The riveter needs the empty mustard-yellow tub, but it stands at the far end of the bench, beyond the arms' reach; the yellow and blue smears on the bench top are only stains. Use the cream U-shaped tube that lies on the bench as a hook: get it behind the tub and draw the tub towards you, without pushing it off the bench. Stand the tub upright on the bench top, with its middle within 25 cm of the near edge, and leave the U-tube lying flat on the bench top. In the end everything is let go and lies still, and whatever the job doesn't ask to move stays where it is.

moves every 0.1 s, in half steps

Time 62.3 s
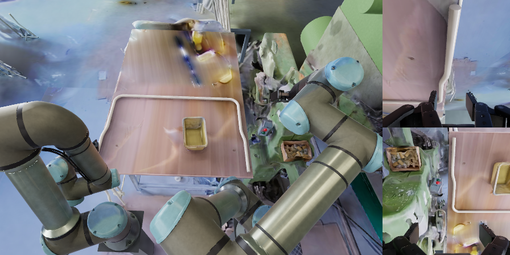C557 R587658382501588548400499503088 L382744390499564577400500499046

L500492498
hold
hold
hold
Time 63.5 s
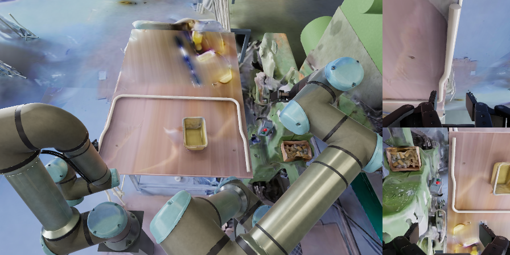C557 R587658382501588548400499503088 L382743389499564577400500499046

done
